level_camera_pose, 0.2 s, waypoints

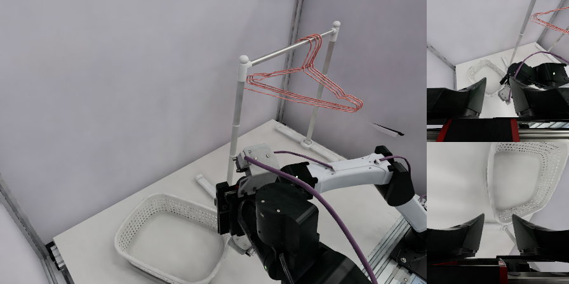R 58 695 476, -57 81 -15, -78 -47 42, 65. L 39 423 376, -32 16 94, 95 0 32, 56. Camera 829, 0 61 79, 100 0 0
R515674369443581485422453542065 L510606344468516594595500532056

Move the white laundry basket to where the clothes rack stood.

done
